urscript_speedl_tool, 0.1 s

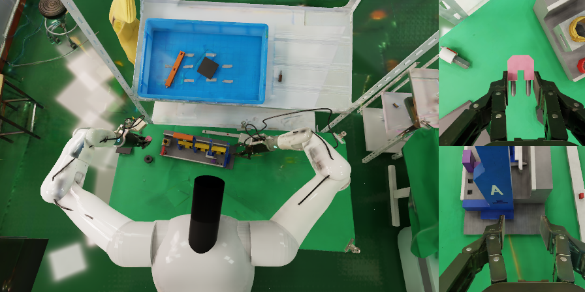R 94 1281 383, -61 78 11, 20 2 98, 42. L -365 1271 426, 24 93 27, 79 -2 -62, 29. Camera 1347, 1 95 30, 100 -1 0

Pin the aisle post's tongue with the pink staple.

speedl(in_tool([0.107, 0.190, -0.125, -0.22, -0.23, -0.12]), a=5) # right
rq_move(142) # right
speedl(in_tool([0.006, 0.061, -0.034, -0.19, 0.21, 0.22]), a=5) # left
rq_move(255) # left
